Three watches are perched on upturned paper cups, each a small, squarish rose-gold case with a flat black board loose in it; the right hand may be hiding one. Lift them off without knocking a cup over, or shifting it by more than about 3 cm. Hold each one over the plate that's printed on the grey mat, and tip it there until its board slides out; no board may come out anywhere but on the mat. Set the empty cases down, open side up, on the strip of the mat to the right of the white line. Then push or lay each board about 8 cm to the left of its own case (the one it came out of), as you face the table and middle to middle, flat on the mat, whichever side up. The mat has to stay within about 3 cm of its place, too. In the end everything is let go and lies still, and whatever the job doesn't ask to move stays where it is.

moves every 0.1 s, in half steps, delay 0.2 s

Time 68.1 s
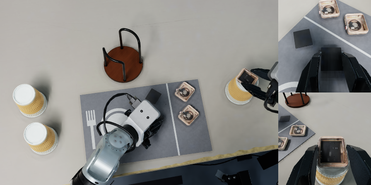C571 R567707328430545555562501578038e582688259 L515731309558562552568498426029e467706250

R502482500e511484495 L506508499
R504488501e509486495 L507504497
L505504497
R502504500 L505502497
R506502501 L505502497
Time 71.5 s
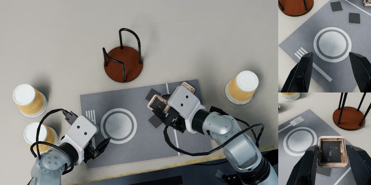C571 R509713311429552547553495585038e569701261 L476715297551564557575499434051e445698235

R413536471576440446490 L443462492505496497500
R425530473583434443490 L454470494
R447522478589430442490 L474480498
R457518478589428442490 L486488502
R475514480589428442490 L494492501
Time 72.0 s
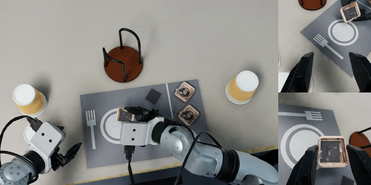C571 R492719307430554546503437578038e565695269 L464709294551563559576499435051e440692228

R484510484589430442490 L494494501
R492508487589430442490 L494494501
R492506487589430442490 L494494501
R493508489589430440490 L494496501
R495508489589430440490 L494496501
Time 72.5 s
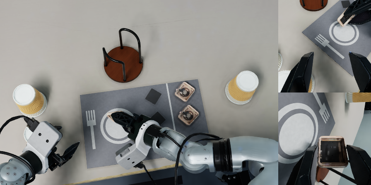C571 R489720306430554546444418511038e565683277 L464708294551562559576499435051e440692227

R495508491591430440490 L494496501
R497508493591430440490 L494496501
R497508493580438447490 L494496501
R497506493569446455490 L496496501
R497506495551460467490 L496496499
